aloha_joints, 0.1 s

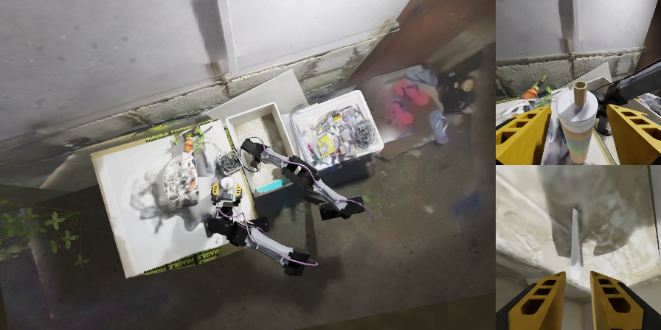R joints 45 157 106 -35 15 -105, 372 75 -153, 23 -14 -96, 51 86 -1, 27. L joints 54 25 10 -4 68 18, 220 270 196, 96 -26 -13, -26 -96 1, 72. Camera 227 183 1367, 5 -1 -100, -20 -98 0
[0.940, 0.440, 0.169, -0.075, 1.185, 0.316, 0.77, 0.777, 2.746, 1.848, -0.606, 0.267, -1.831, 0.30]

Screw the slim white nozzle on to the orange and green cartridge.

[0.920, 0.465, 0.138, 0.001, 1.147, 0.308, 0.75, 0.772, 2.783, 1.865, -0.602, 0.273, -1.800, 0.28]
